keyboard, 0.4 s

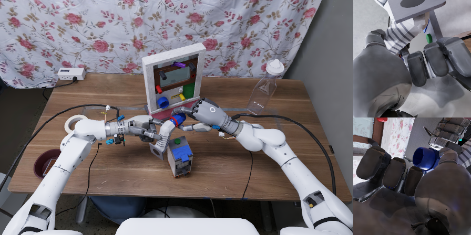R 17 678 484, -85 51 14, 38 77 -51, 38, tips -41 -144 234, -39 -194 236, -13 -144 135, 8 -147 132, 29 -154 129. L -35 700 429, 74 -1 -67, 59 48 65, 38, tips -62 142 225, -62 191 226, -25 147 126, -5 153 128, 13 161 121. Camera 968, 1 81 59, 100 -2 0

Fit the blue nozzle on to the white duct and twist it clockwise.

R> a4 s4 x38 L> a1 r1 w1 x38
